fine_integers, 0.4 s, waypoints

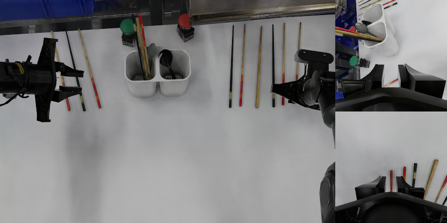R 471 -348 35, 26 -3 -96, 15 99 1, 20. L 445 163 185, 26 -63 -74, -90 12 -41, 21. Camera 108 -30 1019, 31 0 -95, 1 -100 0
47125,-34800,3506,2213,28655,-194,1995,44544,16320,18538,16722,-22014,10409,2077

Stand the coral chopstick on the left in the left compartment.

47133,-34773,3518,2229,28648,-171,1922,44627,19643,8938,10997,-30687,4259,2146
